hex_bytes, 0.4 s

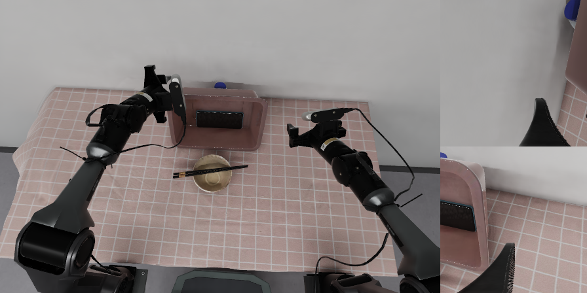R 252 673 361, -16 61 78, 98 1 20, 89. L -129 613 442, 27 57 78, 12 78 -61, 41. Camera 877, 2 92 40, 100 -2 0

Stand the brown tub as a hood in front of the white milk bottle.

80080080080080080018C6407EA7C67F673B76694D
